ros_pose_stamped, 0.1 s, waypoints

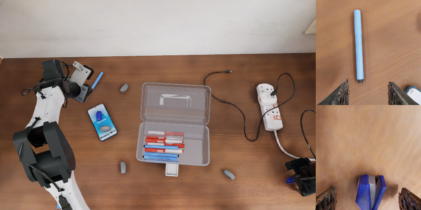R 184 -424 18, -1 2 -100, -96 -29 1, 63. L 536 353 80, 53 -20 -82, -47 -88 -9, 39. Camera 58 47 878, 45 1 -89, 0 -100 -2
right_pose: {position: {x: 0.1840, y: -0.4240, z: 0.0177}, orientation: {x: -0.803, y: 0.596, z: 0.011, w: 0.002}}
right_gripper: {position: 0.0632}
left_pose: {position: {x: 0.5361, y: 0.3529, z: 0.0804}, orientation: {x: 0.923, y: -0.244, z: 0.297, w: 0.027}}
left_gripper: {position: 0.0387}

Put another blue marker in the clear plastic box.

right_pose: {position: {x: 0.1843, y: -0.4244, z: 0.0182}, orientation: {x: -0.803, y: 0.596, z: 0.009, w: 0.003}}
right_gripper: {position: 0.0633}
left_pose: {position: {x: 0.5801, y: 0.3600, z: 0.0392}, orientation: {x: 0.924, y: -0.215, z: 0.311, w: 0.066}}
left_gripper: {position: 0.0405}
